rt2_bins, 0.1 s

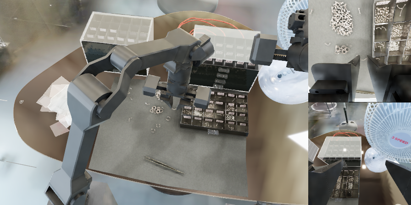R 356 -232 276, 77 -1 -64, -1 -100 0, 85. L 314 9 50, -3 2 -100, -10 -99 -2, 12. Camera -119 -1 702, 55 9 -83, 16 -99 0

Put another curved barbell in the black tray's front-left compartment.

0 128 128 128 128 128 128 3 123 120 127 129 127 134 231
